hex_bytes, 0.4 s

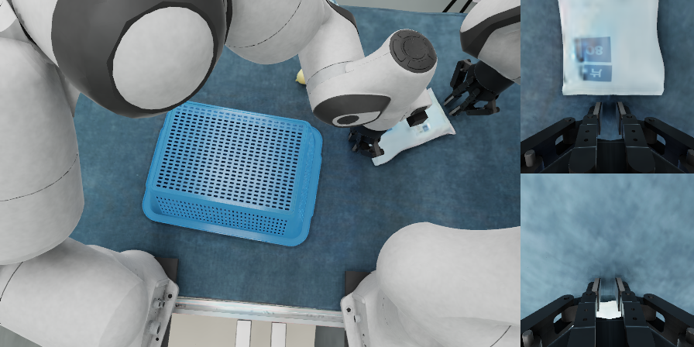R 432 782 403, -19 98 -7, 35 0 -94, 18. L 210 784 318, 0 100 1, 32 0 -95, 18. Camera 804, 0 95 30, 100 0 0

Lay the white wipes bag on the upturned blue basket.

77780A81D800800800C9388E7F5809800800800C93
